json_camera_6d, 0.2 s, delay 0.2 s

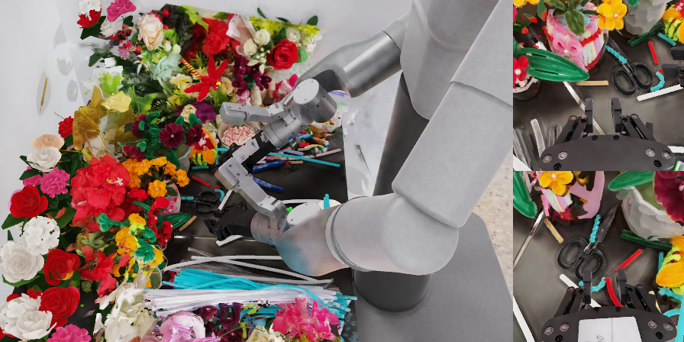R -75 9 1184, -77 58 27, -29 -69 67, 27. L -83 91 1088, -69 -4 72, 61 -57 55, 20. Camera 903, 1 -70 -72
{"right": {"position": [-0.075, 0.009, 1.184], "rotation": [-0.569, -0.436, -0.698, -0.289, -0.689, 0.665], "gripper": 0.027}, "left": {"position": [-0.083, 0.091, 1.088], "rotation": [-0.390, -0.821, -0.418, 0.612, -0.570, 0.548], "gripper": 0.020}}

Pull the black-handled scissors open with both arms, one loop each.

{"right": {"position": [-0.093, 0.020, 1.187], "rotation": [-0.570, -0.439, -0.694, -0.280, -0.691, 0.667], "gripper": 0.021}, "left": {"position": [-0.101, 0.074, 1.122], "rotation": [-0.366, -0.840, -0.401, 0.658, -0.538, 0.527], "gripper": 0.021}}
